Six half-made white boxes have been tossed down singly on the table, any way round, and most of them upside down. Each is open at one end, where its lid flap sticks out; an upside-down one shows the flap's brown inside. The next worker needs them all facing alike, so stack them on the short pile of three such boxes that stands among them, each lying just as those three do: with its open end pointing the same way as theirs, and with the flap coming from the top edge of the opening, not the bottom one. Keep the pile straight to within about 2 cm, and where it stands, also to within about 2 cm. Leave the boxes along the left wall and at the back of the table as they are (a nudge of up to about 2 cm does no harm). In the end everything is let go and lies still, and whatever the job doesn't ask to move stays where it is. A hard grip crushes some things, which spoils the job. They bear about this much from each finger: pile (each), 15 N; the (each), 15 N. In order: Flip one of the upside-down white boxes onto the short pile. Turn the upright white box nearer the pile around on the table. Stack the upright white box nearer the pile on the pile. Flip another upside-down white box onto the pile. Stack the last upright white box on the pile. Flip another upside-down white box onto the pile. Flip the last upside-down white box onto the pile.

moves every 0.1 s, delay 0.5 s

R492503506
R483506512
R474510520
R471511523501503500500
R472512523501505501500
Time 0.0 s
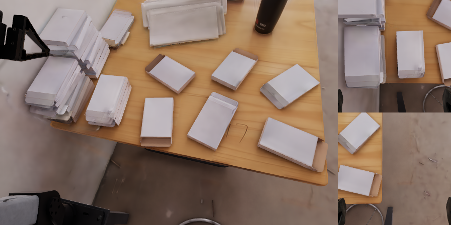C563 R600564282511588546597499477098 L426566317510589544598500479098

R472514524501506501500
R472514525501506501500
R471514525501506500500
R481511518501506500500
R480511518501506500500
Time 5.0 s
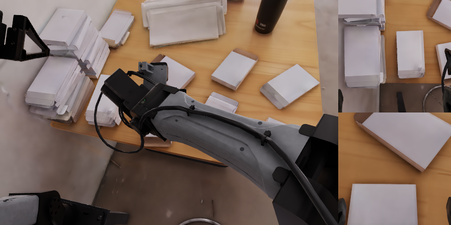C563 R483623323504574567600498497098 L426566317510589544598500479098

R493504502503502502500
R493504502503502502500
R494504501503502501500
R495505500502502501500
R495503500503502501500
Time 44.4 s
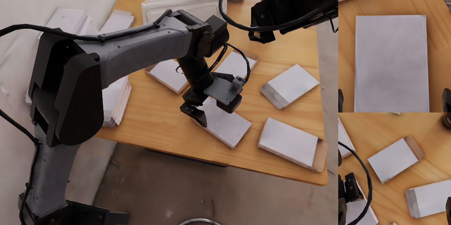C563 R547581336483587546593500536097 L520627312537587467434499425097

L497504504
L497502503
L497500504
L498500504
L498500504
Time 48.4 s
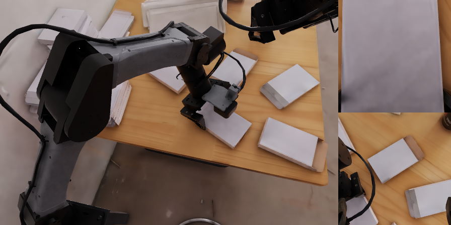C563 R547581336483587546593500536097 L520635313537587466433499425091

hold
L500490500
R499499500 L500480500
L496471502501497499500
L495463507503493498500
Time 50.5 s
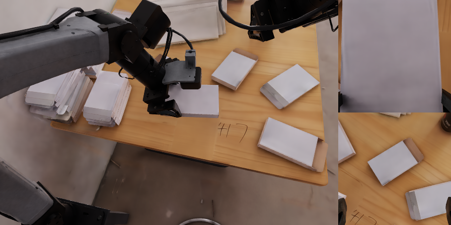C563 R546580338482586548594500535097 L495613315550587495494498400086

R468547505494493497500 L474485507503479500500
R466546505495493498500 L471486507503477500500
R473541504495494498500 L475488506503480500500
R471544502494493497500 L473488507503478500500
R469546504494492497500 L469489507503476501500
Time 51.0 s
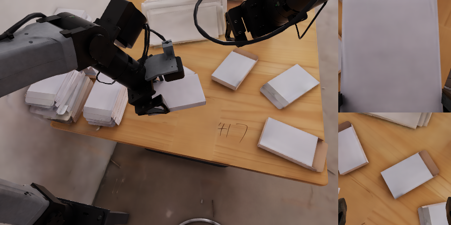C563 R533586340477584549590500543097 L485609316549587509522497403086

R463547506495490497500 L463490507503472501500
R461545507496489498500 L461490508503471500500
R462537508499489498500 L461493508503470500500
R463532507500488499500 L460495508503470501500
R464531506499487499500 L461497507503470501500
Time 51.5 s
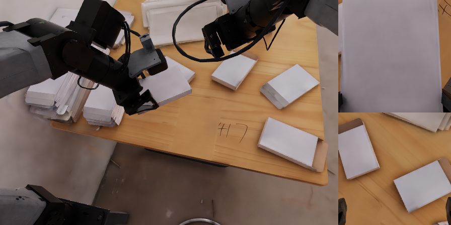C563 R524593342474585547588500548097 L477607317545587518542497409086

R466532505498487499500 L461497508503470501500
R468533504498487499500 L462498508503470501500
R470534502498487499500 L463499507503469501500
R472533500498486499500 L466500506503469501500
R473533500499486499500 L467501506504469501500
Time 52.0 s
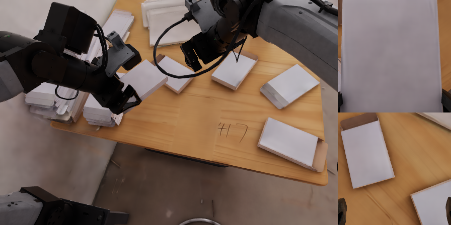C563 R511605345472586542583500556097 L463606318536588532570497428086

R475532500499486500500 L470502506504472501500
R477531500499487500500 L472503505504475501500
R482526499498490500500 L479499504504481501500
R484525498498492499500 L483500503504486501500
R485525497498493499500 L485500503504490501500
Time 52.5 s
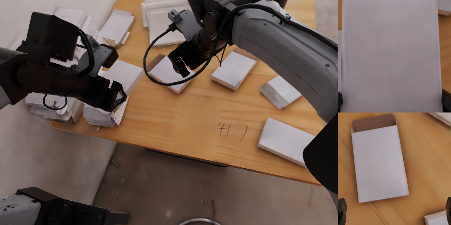C563 R503613347468586539576499565097 L451609320523588541589497455086

R486524496498493499500 L487501502504492502500
R487526496498494500500 L489501502504494502500
R488526497498495500500 L491501502504495502500
R490528495497495499500 L492501502504496502500
R492533492496495498500 L492502502504496502500
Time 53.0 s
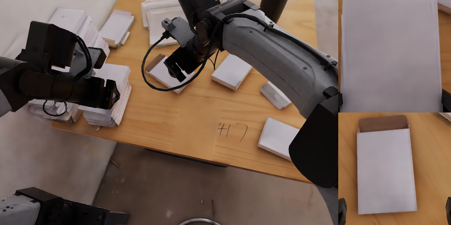C563 R499618348464586537570499571097 L445612321514588545597497476086

R492536492495495498500 L492503502503496502500
R493536490494496498500 L492502501503496502500
R493532490495496498500 L493499502503496502500
R493531490495496498500 L493498502503496502500
R493529490495496498500 L493498501503496502500
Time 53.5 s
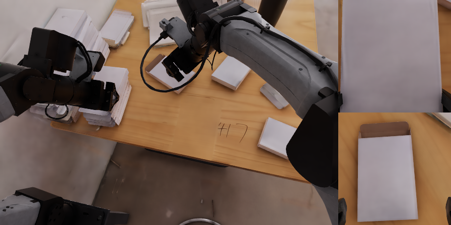C563 R497618350463584538569498572097 L444615321512588546598498478086

R493526491495496498500 L493498501503496502500
R493526491495496498500 L493498501502496502500
R494524491496496498500 L494497501502497502500
R497517494497497499500 L496497501502498501500
R499507498 L497497500
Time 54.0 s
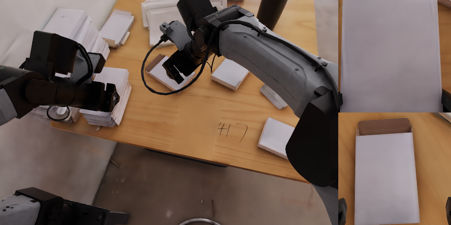C563 R497621350463585538569498572097 L444616321512588546598498478086

L499497500
R500498501 L500498501
R501498501
R501499501
hold
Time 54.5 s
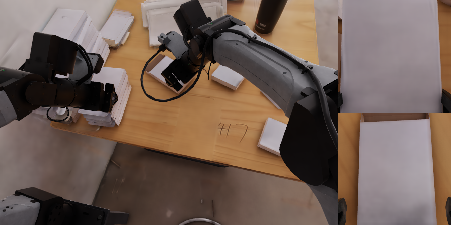C563 R495628347463587533567500575097 L442616321509587548598500481086

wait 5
R501498501
R501501501 L501499500500500500512
R501504501 L501499500500500500512
R501506501 L501500500500500500507
R501507500 L501499500
R501507500
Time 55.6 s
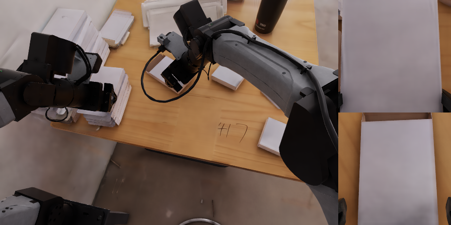C563 R495628347463587533566500575097 L442615321509587549598500482086

R501509500
R501508500
R501509500
R501510499
R502511499
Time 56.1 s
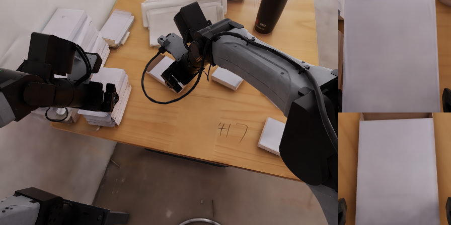C563 R495630347462586533566500575097 L442615321509587549598500482097

R501511500
R501511500
R501509500
R502509499
R502508499
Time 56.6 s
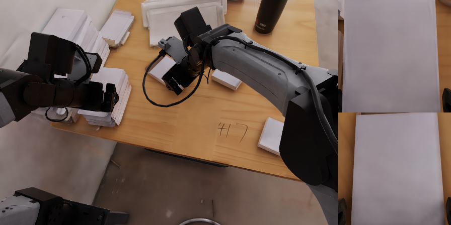C563 R495632347462586534566500575097 L442615321509587549598500482097

R502508499
R501506500
R501506500
R501505500
R501503500
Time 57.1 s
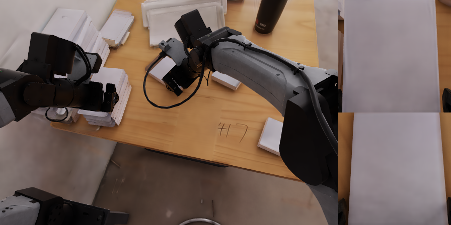C563 R495634347462586534566500575097 L442615321509587549598500482097

hold
hold
hold
hold
R500500500500500500495
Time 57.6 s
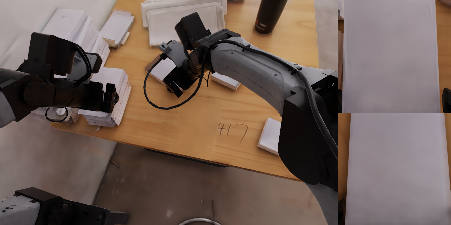C563 R495635347462587533566500575097 L442615321509587549598500482097

R500500500500500500495
R500500500500500500495
R500500500500500500495
R500500500500500500495
R500500500500500500495
R500500500500500500495
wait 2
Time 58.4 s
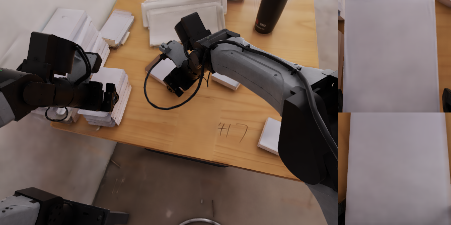C563 R495635347462587533566500575090 L442615321509587549598500482097

hold
R500493500 L500497501
R500486500 L500493500
R501477500 L500488501
R502469501502499501500 L500485501
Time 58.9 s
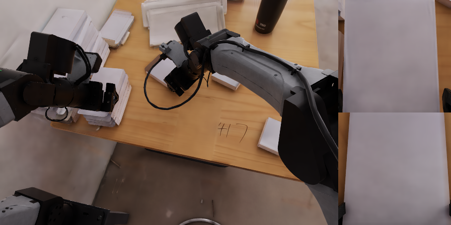C563 R495635347462587533566500575086 L442615321509587549598500482097

R504463501508498503500 L500479501
R507457500512497505500 L501475501
R512451496516495507500 L503470502501500498500
R515445496518494509500 L505467501500500497500
R519446495519494509500 L513468501497500491500
R520451492518493508500 L520471500493500486500
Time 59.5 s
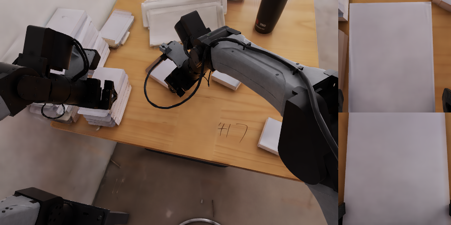C563 R496635345464588531566501575086 L442612321509588547598500482097

R519457490517493507500 L529479501489501482500
R519460489518492507500 L534486502485501480500
R518460489518492508500 L535491508483500479500
R519460488518492508500 L535491513483499478500
R518459487518492508500 L533492519482498478500
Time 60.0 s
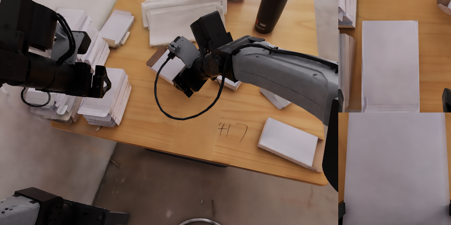C563 R500626344454577544561492578086 L443598321511588546598497482097

R517458486518492507500 L530493522481497478500
R514457486518491507500 L528494525481497479500
R512457486518491508500 L526495525481497479500
R509457486518491508500 L526495526481497479500
R507458485518492508500 L525495527480497479500
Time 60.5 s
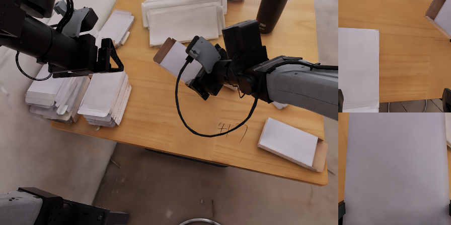C563 R508618341443561555556480580086 L455590324531590530595472485097

R503458485518492508500 L527494525480497480500
R501459485518492507500 L529493524480497480500
R498461487517492507500 L532492517479496481500
R496463488517492507500 L535491512479496481500
R494465489517492507500 L535491503478496481500
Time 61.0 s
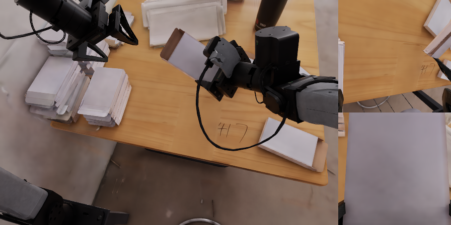C563 R514608337433542561552467579086 L464587335551586510586449500097

R494468490516493507500 L536491496477496482500
R493473491515493507500 L535492489476496482500
R493479492514493507500 L535493486476497482500
R492488493512493507500 L530494484474497483500
R492494493510493506500 L527497483472497484500
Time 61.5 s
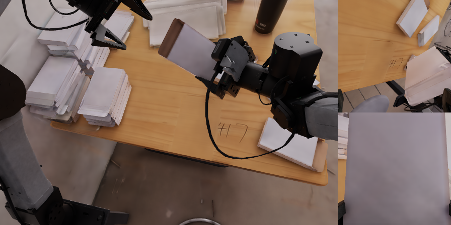C563 R512598333424520561548454575086 L474583343567574493574435518097

R493495493508493506500 L524500484473497486500
R493493494508494506500 L522503484474497487500
R495495496503496505500 L516504488480498490500
R496495498501497504500 L513501489486499492500
R496491498502497504500 L512497489491499494500
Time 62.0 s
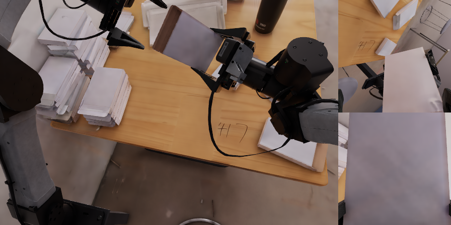C563 R509586331417494556547438563086 L486577339581555480558429541097

R496490499502497504500 L511497489493500495500
R495490499501498503500 L509493487494500496500
R495488500501498503500 L508490487496500496500
R495486500501499503500 L507491488497500496500
R494484500501499503500 L507492488497500496500
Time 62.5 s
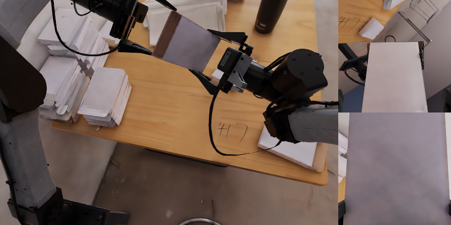C563 R508585330415485551547434559086 L491578335586543473550434556097

R493483499 L508494488497500497500
R493483499 L506495489497501497500
R494483500 L504495490497501497500
R495483501 L503496492497501497500
R496483501 L502496492497500497500
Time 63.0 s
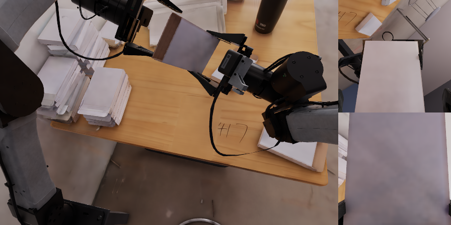C563 R508585329414483549546434559086 L494578333587541472549435558097

R496483501 L502496492498501497500
R496483501 L502496493498501497500
R497484501 L502496495499501497500
R499486501 L501497496
R501488500 L501499497
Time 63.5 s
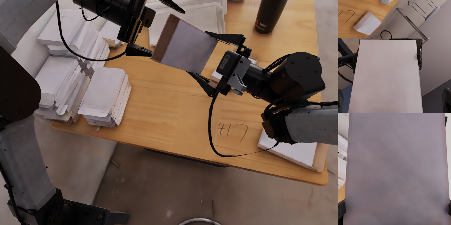C563 R507585328414483548546434559086 L495577332587540472549435558097

R501490500
R501493500
R500497500
hold
hold
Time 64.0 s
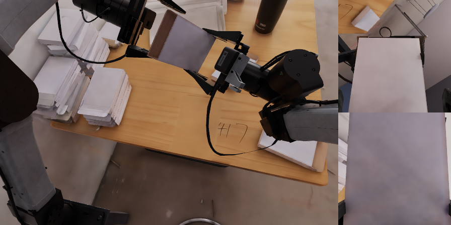C563 R506583329414482548547435560086 L495576331588538470548436560097

hold
L500499500
L501498499
L502497498
L503497496
L503498495
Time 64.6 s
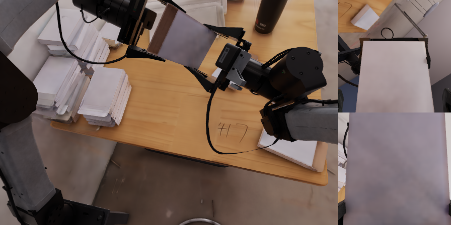C563 R506581329415481548548435559086 L496576330588537470548435560097

L504498495
L502499497497499502500
L501500498497499502500
L500501500497499502500
L500501500497499502500
L501500498498499502500
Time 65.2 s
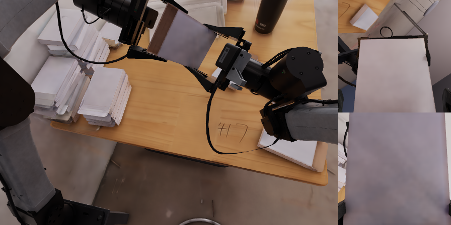C563 R506581329415481548548435559086 L497575329588537470547433557097

L503500496
L504499495
L504499494
L503500495
L503500495498499502500
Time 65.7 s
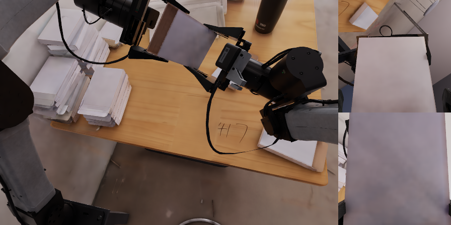C563 R506581329415481548548435559086 L497575328588537470548434558097

L503501495498499502500
L504501495
L502501497498498502500
L500501499498498502500
L499502500498499502500
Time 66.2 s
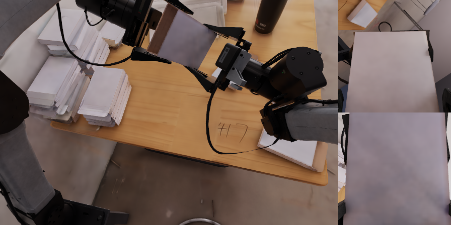C563 R506581329415481548548435559086 L499574326588537470548434558097

L499503501
L499503501
L499503501
L500503501
L500502501
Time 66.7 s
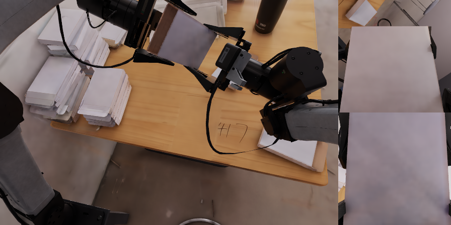C563 R506581329415481548548435559086 L500574325588536470547434558097

L500502501
hold
hold
hold
L500501501499499500495
L500501501500500500495
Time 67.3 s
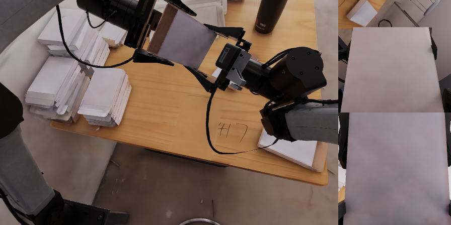C563 R506581329415481548548435559086 L500574325588537470548434558097

L500501500499500500495
L500501500500500500495
L500500501500500500495
L500501500500500500495
L500500501500500500495
hold
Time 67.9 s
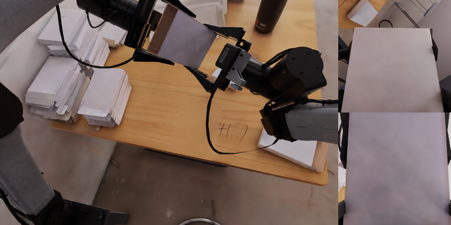C563 R506581329415481548548435559086 L500574325588538470548435559092

hold
hold
hold
hold
hold
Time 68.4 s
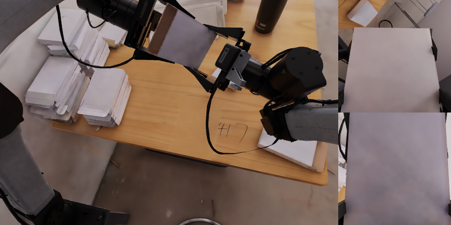C563 R506581329414481548548435559085 L500574325588538470548435559086

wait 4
R500501500500500500513
R500501500500500500513
R502501499500500500507 L499501501
R503501498 L498502502
R506500494 L496502506
R509499491 L494503508
R512498487 L489503511
R514497485 L484503513504500499500
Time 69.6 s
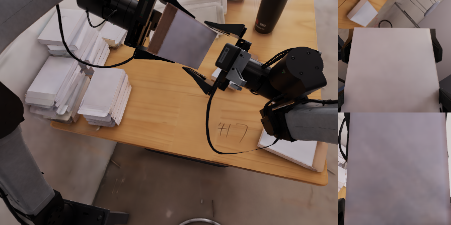C563 R506581329414481548548435559097 L500574325588538470548435559086

R517498483498501500500 L477503512509500502500
R521498484497503501500 L474503508513500504500
R525498487494508504500 L472503506519501508500
R527499491491513506500 L470503503522502511500
R530501502488519508500 L467499499524502513500
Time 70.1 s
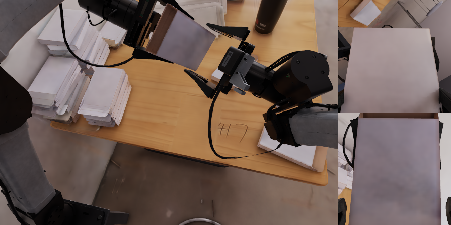C563 R507580324414480548547434558097 L498575326587538468549438561086

R532502512487523510500 L465495497525502514500
R530506521485524511500 L464497495525502515500
R527509526484525511500 L464503495524502515500
R524510529484525512500 L465508496522502516500
R520508528486525512500 L465510498522501516500
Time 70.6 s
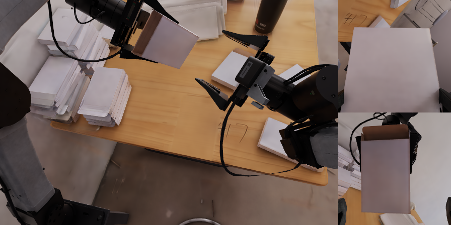C563 R514577318418480554553438558097 L491579329583550474556435551086

R518506529487525512500 L465511498523501517500
R518502531488526512500 L465511497523501517500
R517500532489526512500 L465512497522501517500
R517502532489526512500 L465514497522501517500
R517506532488526512500 L466517498521501517500
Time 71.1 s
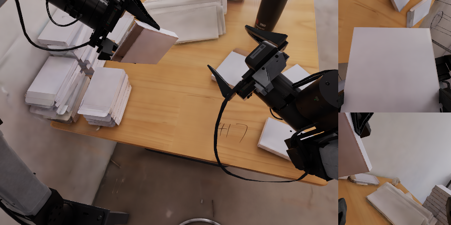C563 R522579325439485578574454549097 L480579328572569488568434531086

R517511532488526512500 L466517497521501518500
R516516531487526512500 L466518497521500518500
R516517529488526512500 L467518497521500518500
R516518527488526513500 L468519497521500518500
R516518526489526513500 L470520496520501518500
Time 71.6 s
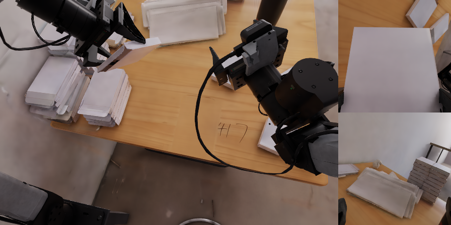C563 R526580335465494594590469531097 L470584328558581508580442511086

R515521523490526512500 L471521495520501519500
R514522521490526512500 L471521495520501519500
R513526516490526512500 L471521495520501519500
R512527513492527513500 L472521495519501519500
R510527509493527513500 L474520495519500519500
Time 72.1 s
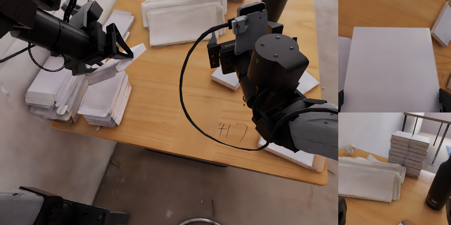C563 R531585345495510599598483507097 L460591328543585531590456496086

R508528506493527513500 L475519495519500519500
R507526504494526513500 L476518494516500517500
R506522505496526513500 L477517494513500516500
R504515505500520511500 L483513495509500512500
R503514506502518510500 L485511495505500509500
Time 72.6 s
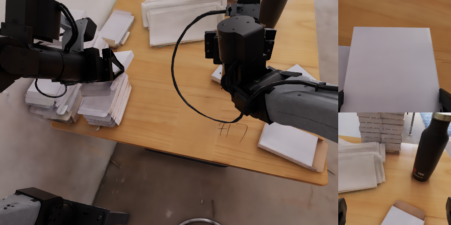C563 R535594351523529593597491479097 L452599328528580553596477486086

R502516504500517508500 L487510495504499506500
R501516504500515507500 L489509496503499504500
R500517504501512506500 L491509495502499503500
R500516504502509504500 L491509496502499503500
R500515504501507503500 L491509496502499503500
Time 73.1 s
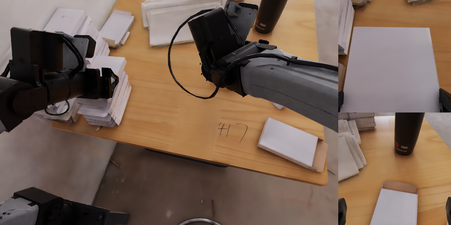C563 R537602351543545578589495454097 L446605328516573567598495482086

R500518503500505501500 L491510496502498502500
R500519504500504500500 L491511497501498502500
R500517503 L491510496501498502500
R500515503 L491508497501498502500
R500512503 L491507496501498502500
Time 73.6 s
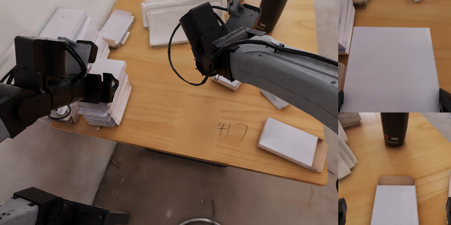C563 R538605351550550571582499442097 L445607328516572568598498480086

R501512503 L491506497501498502500
R500512503 L492505497500498502500
R500510502 L492505497
R500505502 L493503497
L495501498
